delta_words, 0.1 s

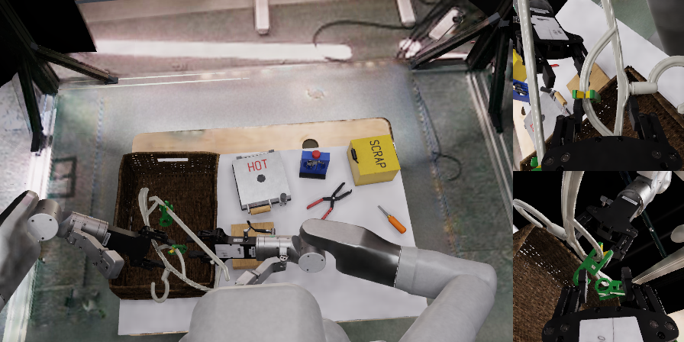R -154 991 261, -100 4 3, -1 -84 54, 38. L -225 1002 251, 84 52 -15, -44 51 -74, 48. Camera 1238, -2 91 41, 100 2 0

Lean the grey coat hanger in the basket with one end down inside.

R right 27 down 13 away 17 tipaway 0 open 1 L close 39
